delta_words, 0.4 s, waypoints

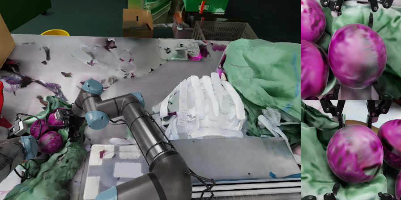R -313 853 456, -46 85 -26, -49 0 87, 52. L -422 852 394, 36 91 20, 49 0 -87, 51. Camera 902, 6 77 63, 100 -8 0

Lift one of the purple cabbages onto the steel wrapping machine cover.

R left 10 down 6 near 8 tipaway 0 close 1 L right 12 down 4 away 6 tipaway 0 open 1
